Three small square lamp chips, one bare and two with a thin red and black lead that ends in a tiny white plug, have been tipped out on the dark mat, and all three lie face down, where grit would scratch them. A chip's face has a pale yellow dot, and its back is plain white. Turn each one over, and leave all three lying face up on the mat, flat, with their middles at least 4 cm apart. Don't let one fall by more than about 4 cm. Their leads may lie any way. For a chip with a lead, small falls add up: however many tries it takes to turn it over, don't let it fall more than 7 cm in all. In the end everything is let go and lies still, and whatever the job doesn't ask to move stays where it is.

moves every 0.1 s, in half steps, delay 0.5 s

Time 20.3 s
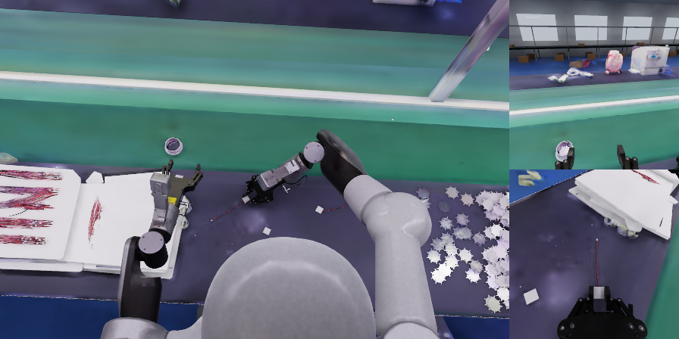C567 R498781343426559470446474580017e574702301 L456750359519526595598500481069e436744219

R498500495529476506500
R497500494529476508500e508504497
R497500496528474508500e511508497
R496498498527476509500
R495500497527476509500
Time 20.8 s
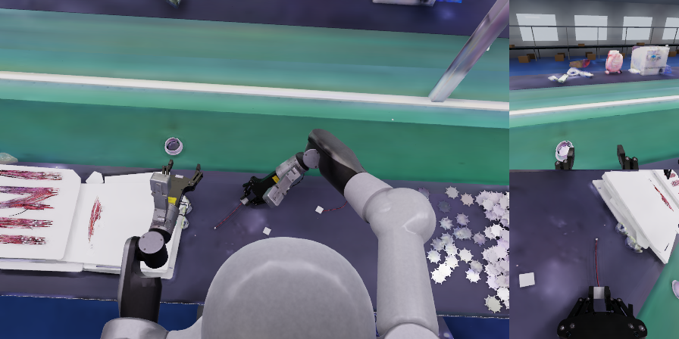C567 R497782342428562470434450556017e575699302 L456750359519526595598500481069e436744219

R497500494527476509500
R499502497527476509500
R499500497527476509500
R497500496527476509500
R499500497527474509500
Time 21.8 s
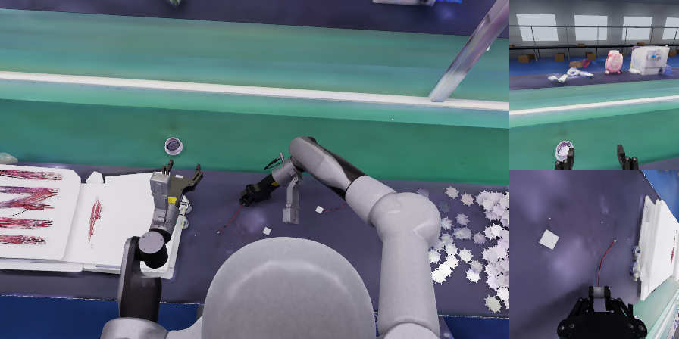C567 R497783340433569472431428488017e578699302 L456750359519526595598500481069e436744219

R504502500526472507500
R504502500527472505500
R504500500527472505500
R506500501526470507500
R508502502525470508500
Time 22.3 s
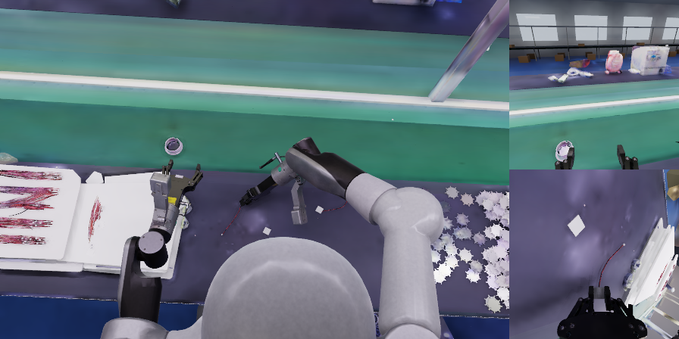C567 R497783340434570473443430456017e578696303 L456750359519526595598500481069e436744219

R507504504525472508500
R509502505525472508500
R507502504525470508500
R508502502524470510500
R509502505524472510500
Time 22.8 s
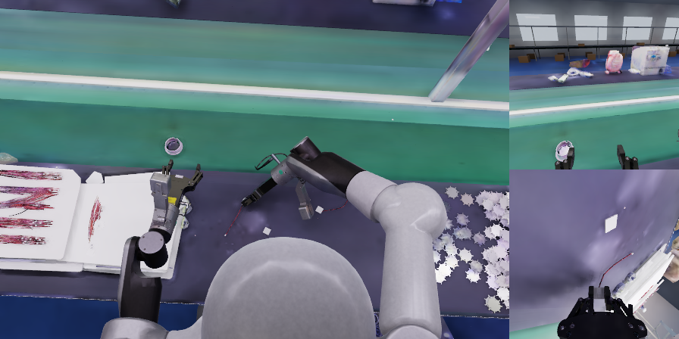C567 R498783341436573474463442428017e578693303 L456750359519526595598500481069e436744219

R511504506525472508500
R512504506525472508500
R512504506523472507500
R511504506522472509500
R509506505524472510500
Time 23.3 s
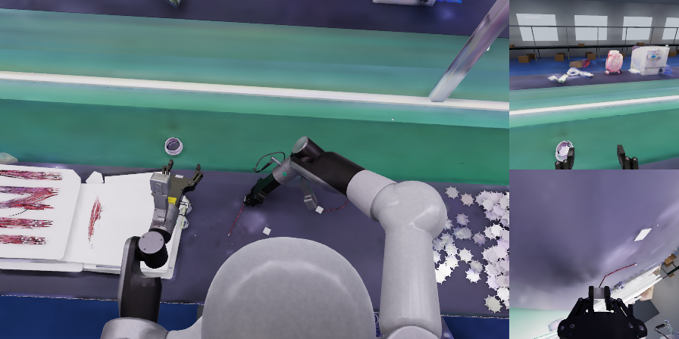C567 R499784342436573474490458410017e577692304 L456750359519526595598500481069e436744219

R512510504525472508500
R512510504525472508500
R511512506522472509500
R509514505520474508500
R512516502512486504500
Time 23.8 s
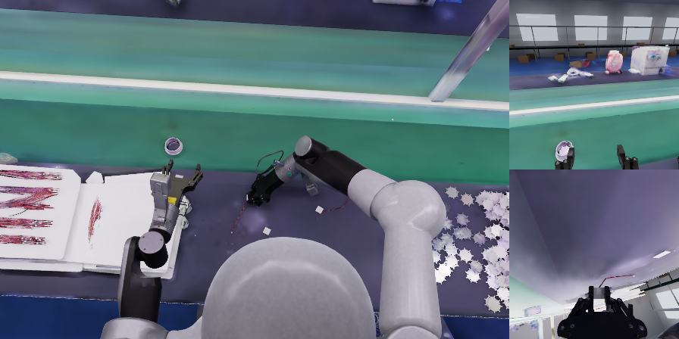C567 R501784344436573474517480403017e577692304 L456750359519526595598500481069e436744219

R514514503
R518510505499500497518
R521506504499500497518
R517496502500500500513
R519490503
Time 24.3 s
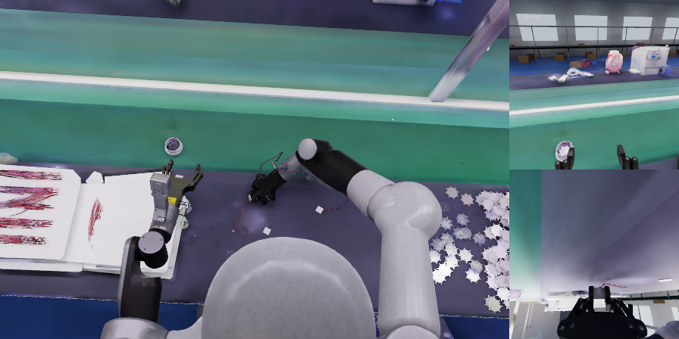C567 R503786345436573474538500408017e576694303 L456750359519526595598500481069e436744219

R514466507
R508446511
R504430522
R501424528
R501452521
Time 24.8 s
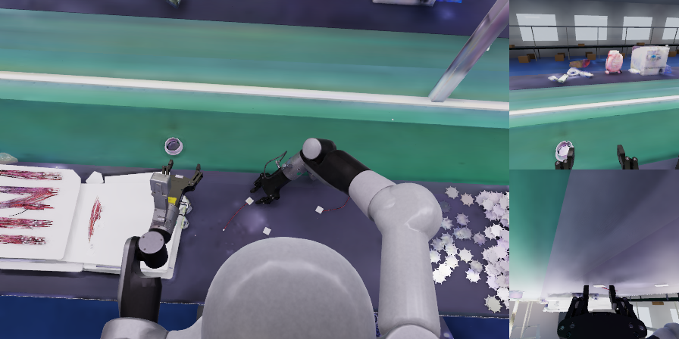C567 R507786347437573474538500407033e577693303 L456750359519526595598500481069e436744219

R503484508
hold
hold
hold
R510500498495508497500 L511506492498512499465
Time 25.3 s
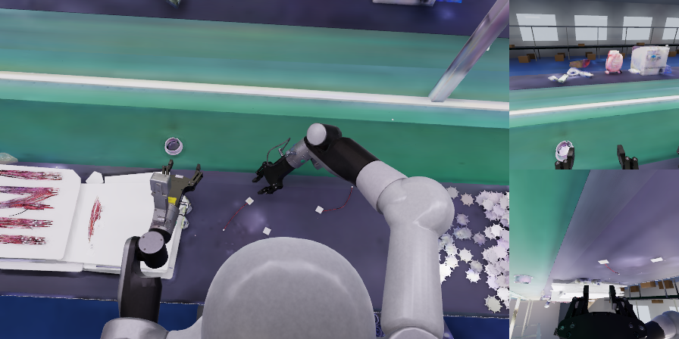C567 R507772351436573474538500408033e579687304 L456750359519526595598500481069e435744219

R515500497491518495500 L523510487497522501465
R524498497488528496500 L526518480496530503475
R530496495486532497500 L534520477496536503493
R531494496484534496500 L533522475495538504500
R530494495484534496500 L533520475495538504500
R532494494483532498500 L534518477495538504500
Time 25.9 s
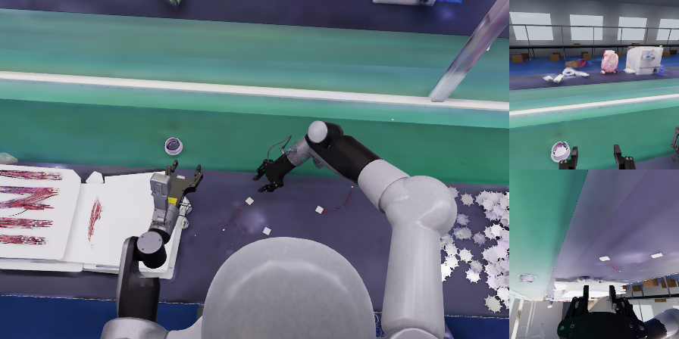C567 R508772351436573476532497405033e582685304 L459751358526526593596499473041e432743219

R532494494483532498500 L537520476497538505500
R531494496485534499500 L540520475497538505500
R530490495485534499500 L539520473495538504500
R532490494484532501500 L540518475498538504500
R530490495484532501500 L539518477498538504500
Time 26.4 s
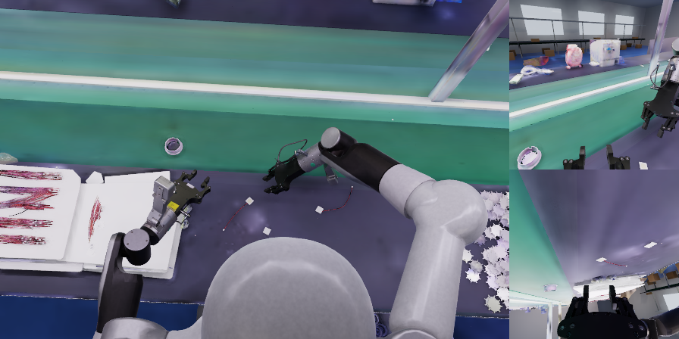C567 R515771350432572485502482402033e593681300 L469756351556531577581499442034e420739222

R530492495484534501500 L539520477497540505500
R530492495484534501500 L537518476499540506500
R530492495483534502500 L536518478499538506500
R530492495485532503500 L537518476499538506500
R530494495485532503500 L536518478500538504500
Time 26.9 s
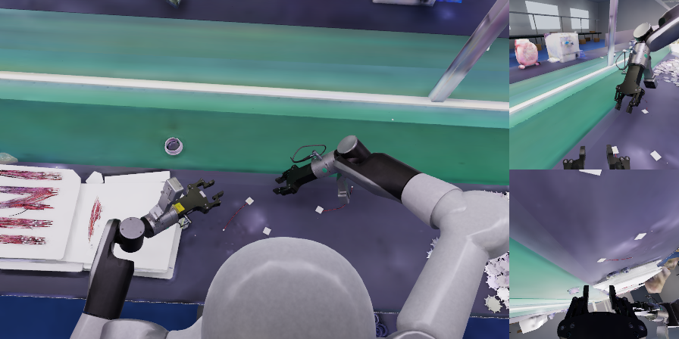C567 R523770348430571496472468410033e604679294 L480761344578534553556499417034e411735232

R530494495485534503500 L535518480500538504500
R528496494484534505500 L537516481500538504500
R527498491484532505500 L537514481500538504500e502482575
R526500493482532504500 L534516482502538505500e503476578
R526500493484532505500 L527518482503540508500
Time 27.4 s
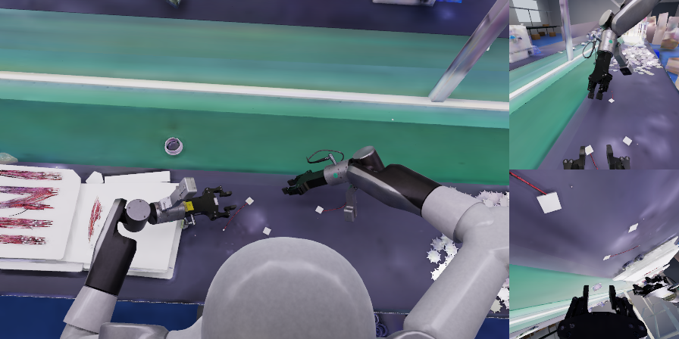C567 R530768347429570507448455428033e613679287 L490766336590539521523500403034e408734247

R523502494484532505500 L529516483502538505500
R522502493486532506500 L531512487501534503500
R513502496491520504500 L520508492501522503500e508476554
R513504496491516504500 L513506496501520503500e501464555
R513502497491520504500 L508512493502522505500
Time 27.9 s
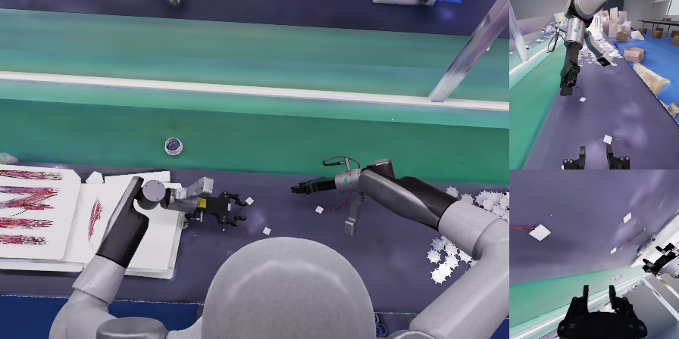C567 R536768347430569518432443454033e620679280 L498771330590543489488500401034e410731263

R513504496491520504500 L510510494503522504500
R506502497494512503500 L509504496502514501500
R508504497494514503500 L505506498501512503500
R510504498490520506500 L507506495501514503500
R512506495491518504500 L506506497503514504500
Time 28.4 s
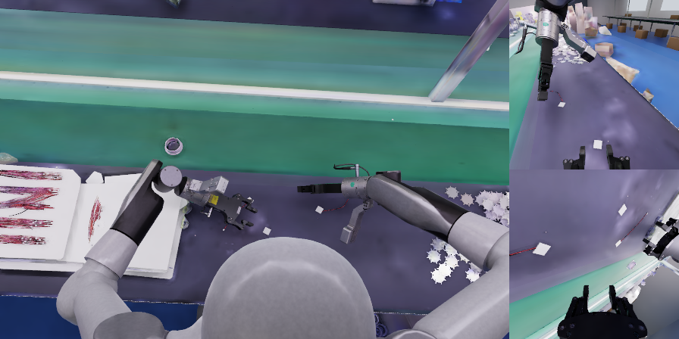C567 R541768346432569526426437476033e624680275 L503774327584545469466500406034e415726277

R509506496494516503500e509512482 L503504499501508503500
R508506497493516505500e508514484
R505506498494510503500 Le494484511
R501504498 Le494486508
hold
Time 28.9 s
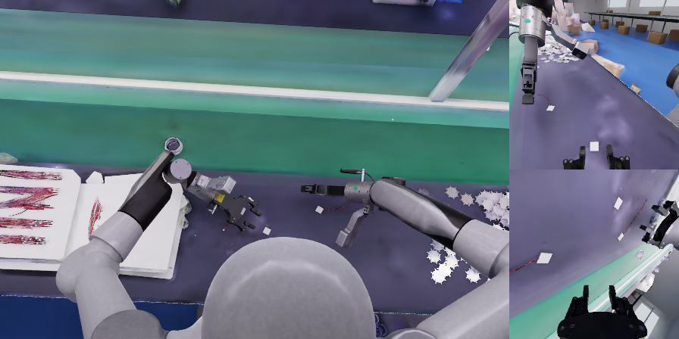C567 R543769346434568531426433492033e627681271 L506775325579547460454500411034e417720286

hold
hold
hold
hold
L513510497
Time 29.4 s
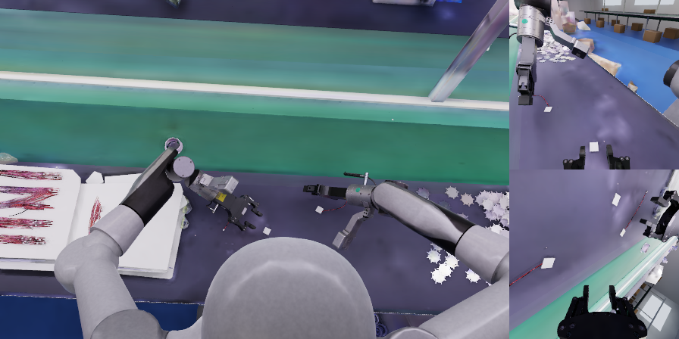C567 R544770345435568533427431499033e628683269 L506775325578547459453500412034e417717289

L522522491
L531532484
L528534485500498500500e513498509
L522526489e509492514
L509522491
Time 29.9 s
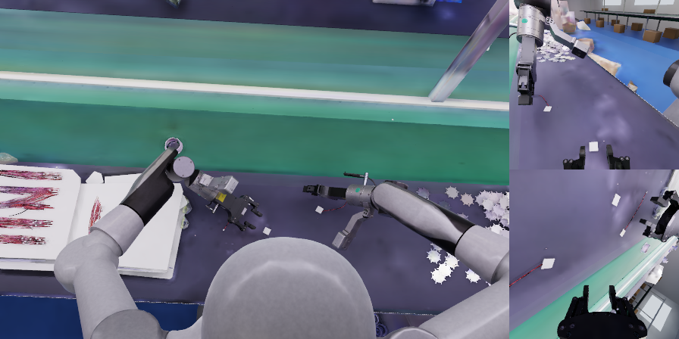C567 R544770345435568533428431499033e628683269 L506776326578547459453500411034e418717289

L510520494
L510518494
L507514495
L504514497e507490513
L502516496e508488515
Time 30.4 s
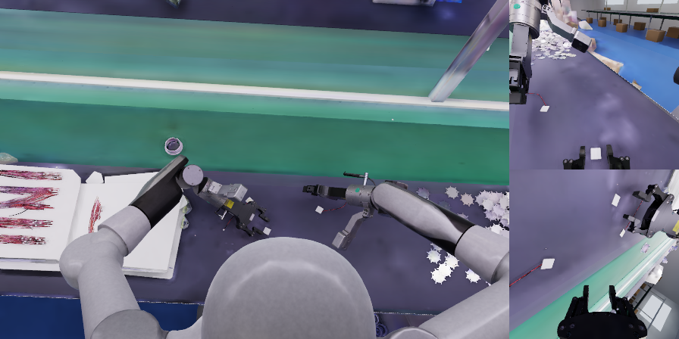C567 R544770345435568533428431499033e628683269 L512783323578547460454500411034e420717290

L498514499
L503508499
L503508499
L503506499
L501504498e503494506
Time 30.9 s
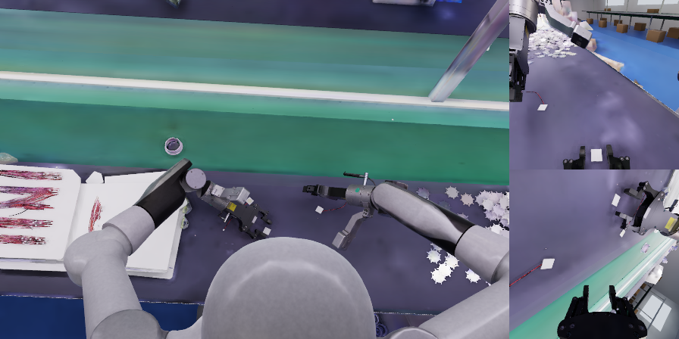C567 R544770345435568533428431499033e628683269 L513787322578547460454500411034e422718291

Le501492507
hold
hold
hold
L503502499
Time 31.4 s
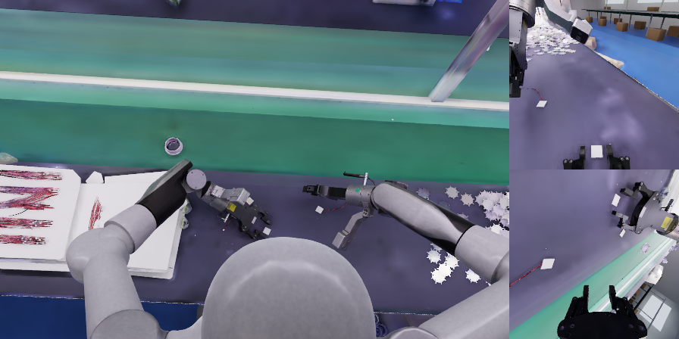C567 R544770345435568533428431499033e628683269 L513788322579547460454500411034e423717292

L503506499
L501506498500500500477
L499504497498500499477
L498504499500500500484
L499502497500500500495
L499502497500500500495
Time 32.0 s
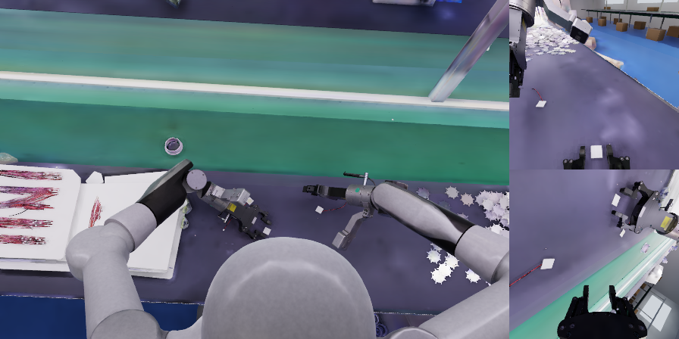C567 R544770345435568533428431499033e628683269 L513788323578547460454500411034e424716293

L498502499499500502495
L498494499499500502505
L498484499
L500472500
L501466503e483472511
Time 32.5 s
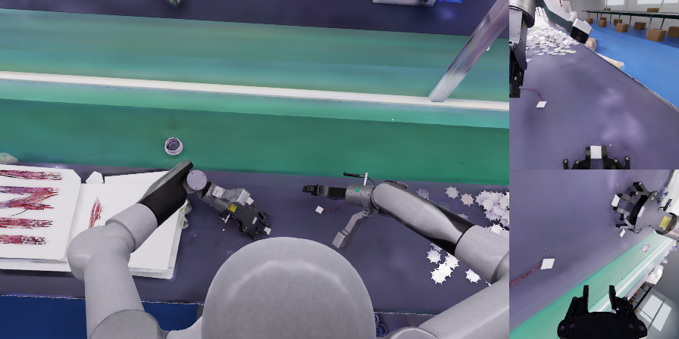C567 R544770345435568533428431499033e628683269 L513789322579547460454501411017e424716293

L501476503e490476511
L496492503
hold
L502496501
hold
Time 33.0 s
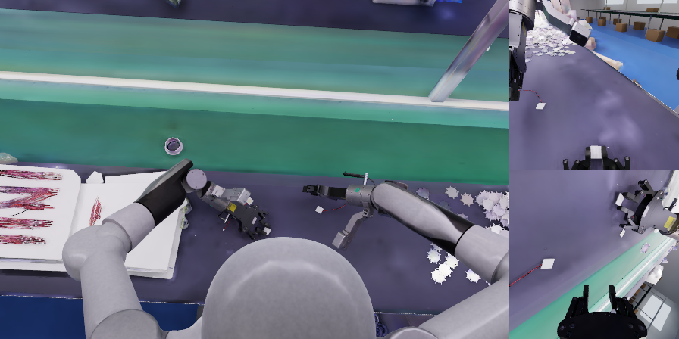C567 R544770345435568533428431499033e628683269 L514784322579547460455499411017e422715293

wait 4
R502502496496510503500 L500496500514504494500
R504504493491520504500 L501490498530506491500
R506506488487528507500 L497490496534506491500
R505506487486532509500 L497492494534506491500
R506508483486534511500 L497498494535508493500
R506508483486534511500 L499500493535508493500
